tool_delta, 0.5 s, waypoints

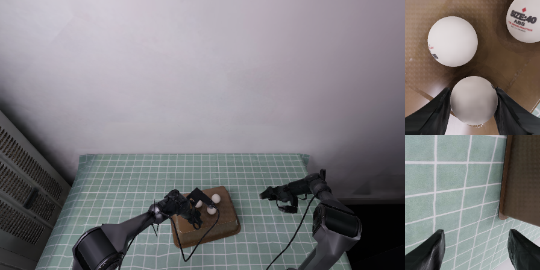R 313 851 416, -62 77 14, -78 -60 -17, 56. L -23 838 331, 20 96 20, 73 -1 -69, 39. Camera 950, 2 73 68, 100 -2 0

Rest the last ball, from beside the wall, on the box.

R500500500500500500501 L500499503500499501517
